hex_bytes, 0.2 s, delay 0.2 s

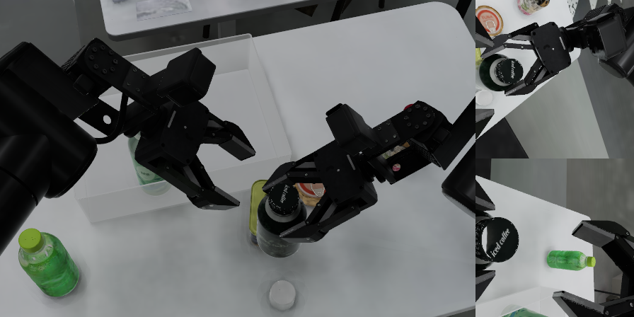R 56 701 343, -82 51 -26, -29 1 96, 65. L -2 619 349, 73 65 -21, -27 0 -96, 65. Camera 867, 0 85 52, 100 0 0

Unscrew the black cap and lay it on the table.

82A7F583C8808047A8858800800800800800800620
